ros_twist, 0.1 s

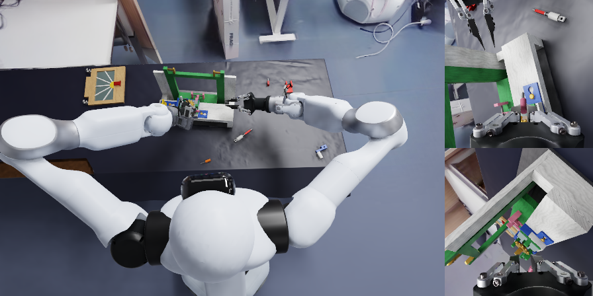R 531 -81 168, 30 89 -33, -73 -1 -68, 19. L 505 58 169, 48 -36 -80, -73 34 -59, 10. Camera -28 -21 1167, 34 -2 -94, -9 -100 -1

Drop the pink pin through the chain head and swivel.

right_twist: {linear: {x: 0.000, y: 0.000, z: 0.000}, angular: {x: 0.01, y: 0.03, z: -0.02}}
right_gripper: {position: 0.019}
left_twist: {linear: {x: 0.069, y: -0.005, z: 0.012}, angular: {x: 0.66, y: -0.21, z: -0.31}}
left_gripper: {position: 0.000}
